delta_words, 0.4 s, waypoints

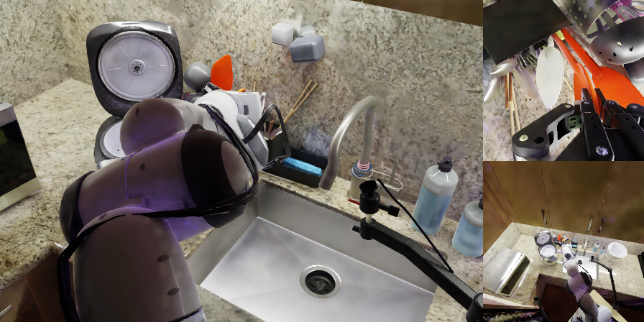R -27 598 999, 10 40 91, -75 -57 33, 10. Camera 1004, 0 62 79, 100 0 0

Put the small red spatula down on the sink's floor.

R right 8 down 1 away 2 tipnear 1 cw 1 tipleft 1 close 10
